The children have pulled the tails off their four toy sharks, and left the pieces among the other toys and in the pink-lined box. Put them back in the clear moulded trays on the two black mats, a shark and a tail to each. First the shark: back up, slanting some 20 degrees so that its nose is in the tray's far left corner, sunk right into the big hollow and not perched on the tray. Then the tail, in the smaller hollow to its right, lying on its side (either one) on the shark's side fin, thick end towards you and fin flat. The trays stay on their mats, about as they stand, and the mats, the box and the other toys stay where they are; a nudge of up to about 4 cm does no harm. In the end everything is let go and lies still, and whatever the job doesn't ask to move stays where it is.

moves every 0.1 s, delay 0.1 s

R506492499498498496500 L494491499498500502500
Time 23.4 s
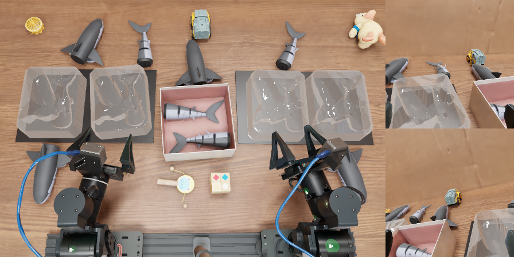C572 R556673305469502595589536528093 L454678305520508598598494480094

R512484497495496493500 L488481499495500503500
R523483497486491485486 L470479499482500507485
R526484495479484479486 L460478499472502511485
R533491495471477472479 L452483500464506513480
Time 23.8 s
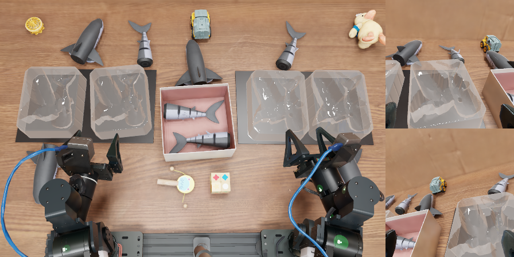C572 R566676305474525593592537515083 L444680304511530595599491492083

R537488496470471467486 L451482502463511514487
R549484501473470461480 L442481505461512516479
R562489503470472456486 L432483506458510519485
R570505502468478456482 L427493506461508520483
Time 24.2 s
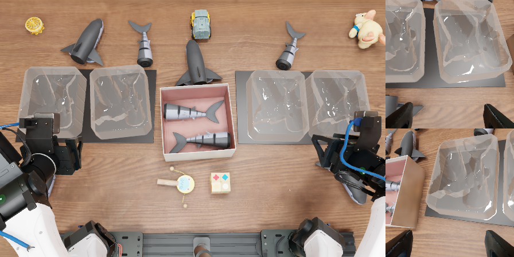C572 R578677302465571561593532517057 L428680301514577563599487495056

R572515497465484458488 L426504503463505520490
R559534490469489468491 L442525495470503515491
R548547485473493477500 L456541492476502511500
R534542487483495485500 L473538491485501507500
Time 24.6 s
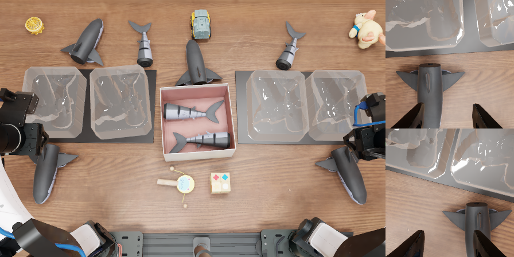C572 R595683302483594530596510525041 L411684302508596528600494493041

R522536489489497491500 L482530495493501505500
R513520493495497495500 L490516496497501503500
R507509495497498497500 L494508498
R505504497 L495504500
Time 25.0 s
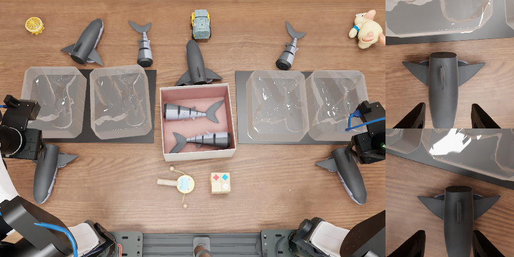C572 R603694299493599516596502528039 L405694299503599516600498492039

R504503498 L496503501
R503503498 L496503501
R503503499 L496503501
R502502499 L497502501
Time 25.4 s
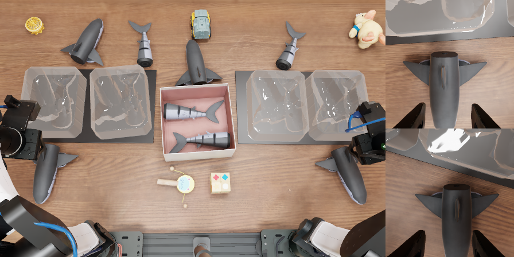C572 R604695299494599515596501529039 L405695299503599516600498492039

R502502499 L498502500
hold
hold
hold
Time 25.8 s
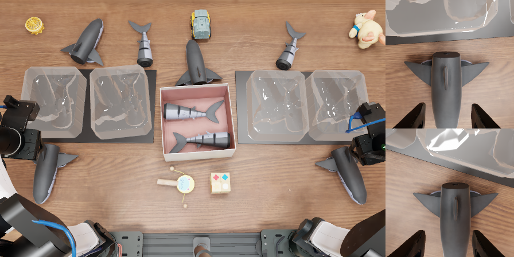C572 R604695298495599515596501529039 L404695299503599515600499492039

hold
R501506500 L499506501
R503512500499501500500 L498512501499499500500
R504524499497501500500 L498524501497499500500
R505532499497501499500 L498533500496499500500
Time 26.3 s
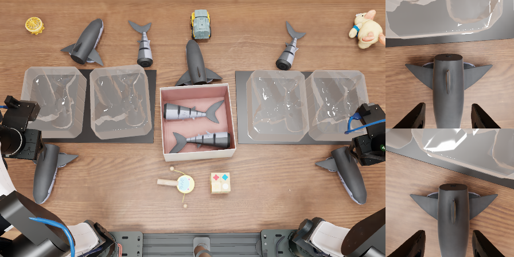C572 R605697299495599515596501529039 L403697300502599516600499492039

R503534497497501500500 L500535499496499499500
R501531496497501500500 L502533498497499499500
R500522497 L502522499
R499514498 L503514499
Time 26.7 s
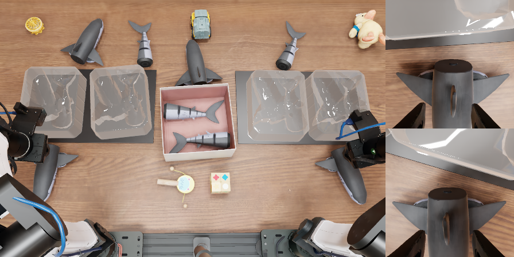C572 R606709299496599513596500529039 L402709300502599513600499492039

R499506499 L502506500
R499502500 L502503500
L502501501
L502500501
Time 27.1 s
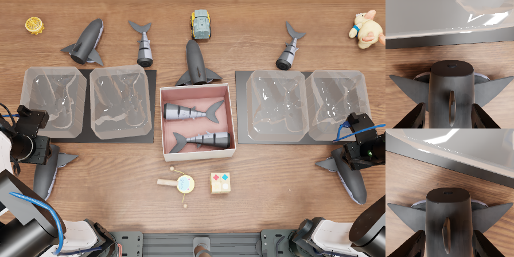C572 R606712298496599512596500529039 L402712300502599513600499492039

L502500501
L502500501
hold
R500500500500500501461 L501500500500499500462
R500500500500501501461 L501500500500499500462
R500500501500500500486 L501500500500500500486
hold
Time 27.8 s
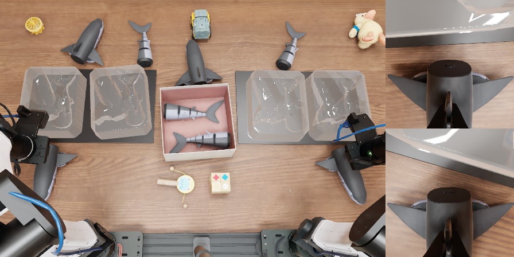C572 R606712298496599512596501528005 L402712300502599512600499493005

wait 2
R504485506504500498496 L496485505503501503496
R509471511507500495496 L491471510506501505496
R508463507507492495496 L491463506506509506496
R507458503507484494496 L490456503507517507496
R505460494506468494496 L492457495506534507496
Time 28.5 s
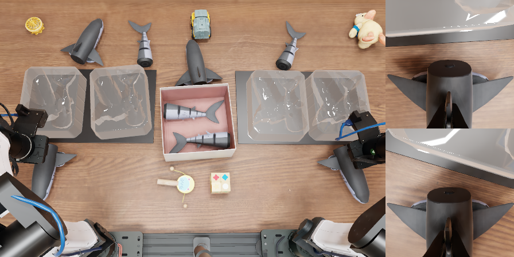C572 R607708298496599512595500531005 L403708299502599512600499490005

R502464487505454494496 L493462489505547506496
R501472486505449495496 L494469486505555506496
R501478488506450495496 L494474487506558506496
R498498490504460498496 L499494489504547502496
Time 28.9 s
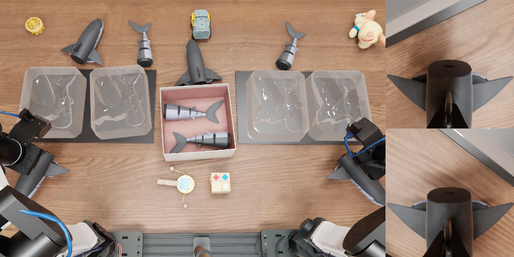C572 R606701291492599508578501563005 L403702293506599509588499452005

R495514490502471501496 L503512491502534498496
R494521492501482502496 L505519495501521497496
R495522495500489502496 L504523496501512497496
R497515499501494501496 L501515500502506498496
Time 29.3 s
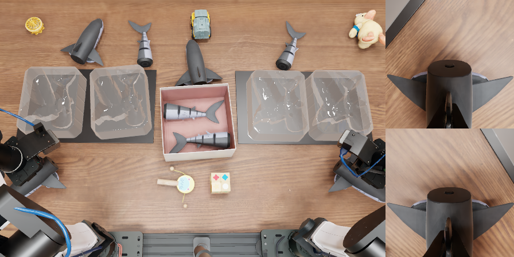C572 R605706288489599506558502581005 L404706289510599505568497427005

R498510499502496501496 L500509501503503499496
R498504500502497501496 L500504501503502499496
R499501500501498501496 L500500501502501498496
L499498502502501498496
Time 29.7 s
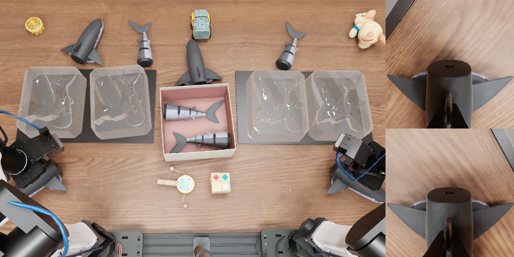C572 R604710288488599505556502583005 L405710289510599505566497425005

L499498502502501499496
R499498501 L499497502503501499496
R499498501 L499497502503501499496
R499498501 L499497502
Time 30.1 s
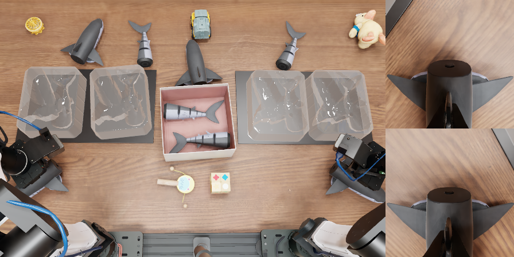C572 R604710288488599505556503583005 L405710289511599505565497424005

L499497503
L499497502
L498497502
L498497502
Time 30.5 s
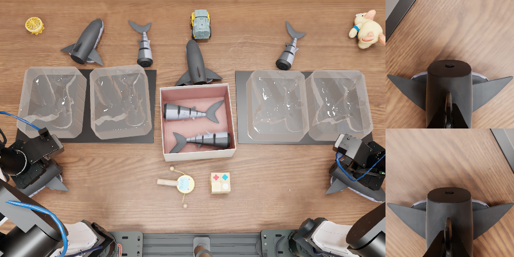C572 R604710288487599506555502584005 L405710289512599507565497424005

L498497502
L498497502
R501499500501500499525 L498498502501500501525
R501499500501500499525 L498498502501500501525
R500499500501500500517 L498498501500500501517
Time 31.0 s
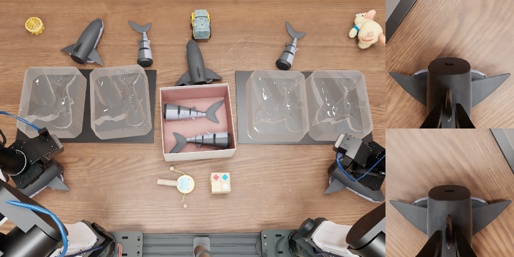C572 R604710288487599506555502584020 L405710289512599507565498424020

hold
hold
hold
R504487505503500497500 L495486504503500503500
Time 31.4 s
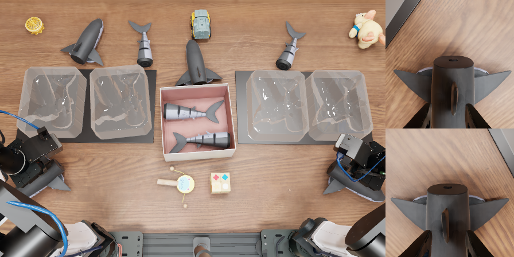C572 R604709288487599507555501584029 L404709289512599508565498424029

R509474510506500494500 L490472509506499506500
R510467511507506495500 L491467509506494506500
R508466510505511497500 L496470505504488502500
R501476503503527502500 L505484496502473496500
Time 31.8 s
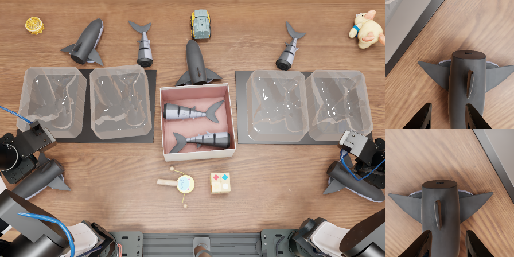C572 R606704289491599511555496583029 L401702292506599513565506424029

R498484500503540504500 L510494492501459492500
R497488499504553506500 L510496493503446491500
R496493497505561508500 L511499493504439490500
R496494497505564508500 L509499494505436490500
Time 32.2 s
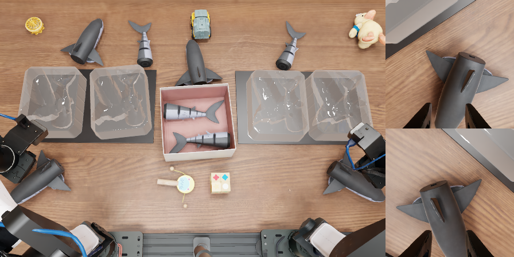C572 R605698289495598518582494557029 L402696291502598519588507454029

R499492500506565507500 L506498496506435492500
R500489501506567506500 L505497497506433492500
R500489501506569506500 L505497496506431493500
R504482503508570504500 L501490498507430495500
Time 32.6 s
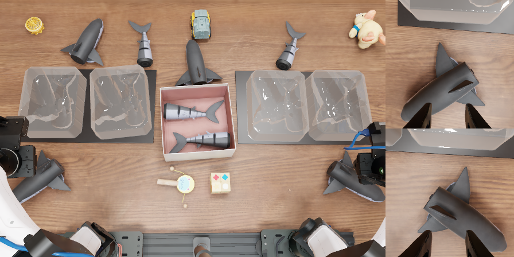C572 R604694289504596526600496498029 L403692291492596527599504515029

R508475505510572502500 L496484500508428497500
R509479504507574500505 L494489499506426498505
R511483504505575500505 L492492498503425499505
R512484501504574498500 L492492495502426501500
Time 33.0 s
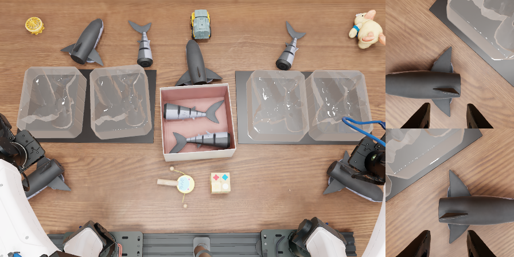C572 R603689291518595525579501439032 L404687292479595524570498571032

R513483500504573496500 L490492495502428503500
R513480500504573493500 L490490495502427506500
R513478501504574491500 L490488495502426508500
R513485503504572489505 L490494497501429509505
